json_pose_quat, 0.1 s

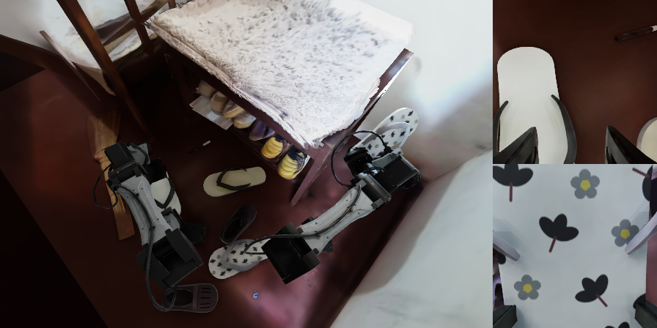R 233 -360 239, 86 -7 -51, -43 -63 -64, 63. L 186 310 138, 54 1 -84, 34 -92 21, 46. Camera -154 -14 871, 47 1 -88, 6 -100 2
{"right": {"position": [0.233, -0.360, 0.239], "rotation": [0.182, -0.777, 0.388, -0.461], "gripper": 0.063}, "left": {"position": [0.186, 0.310, 0.138], "rotation": [0.054, 0.939, 0.198, 0.276], "gripper": 0.046}}

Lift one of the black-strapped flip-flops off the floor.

{"right": {"position": [0.227, -0.359, 0.217], "rotation": [0.134, -0.804, 0.385, -0.433], "gripper": 0.022}, "left": {"position": [0.161, 0.325, 0.112], "rotation": [0.011, 0.946, 0.210, 0.245]}}
